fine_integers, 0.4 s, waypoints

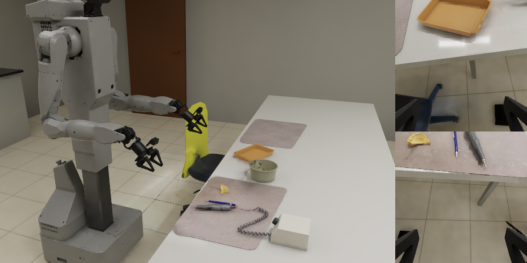R 593 -274 140, 78 -5 -63, 3 -99 11, 89. L 605 300 144, 79 10 -61, 0 -99 -16, 89. Base. Camera 1365 -1634 884, -36 87 -34, 92 38 0
59344,-27443,14008,27563,1123,13156,8941,60494,29951,14436,-26914,1038,-13161,8898,0,0,0

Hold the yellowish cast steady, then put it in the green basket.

59344,-27443,14007,27560,1129,13144,8941,60494,29930,14407,-26919,1046,-13173,8898,2026,88,0
